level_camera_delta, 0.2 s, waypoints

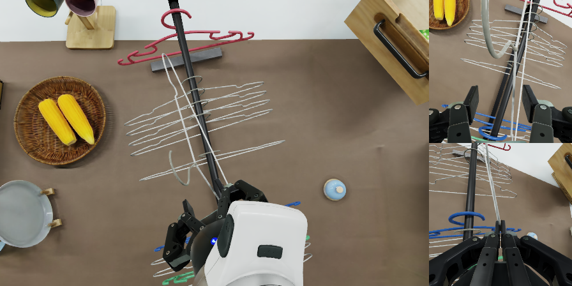R 77 517 -123, 9 65 76, 93 -33 17, 4. L -17 417 -14, -22 87 44, 85 -5 53, 54. Camera 874, 0 99 16, 100 0 0

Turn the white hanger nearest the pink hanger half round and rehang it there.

R482487499499499501496 L498507505504501500501
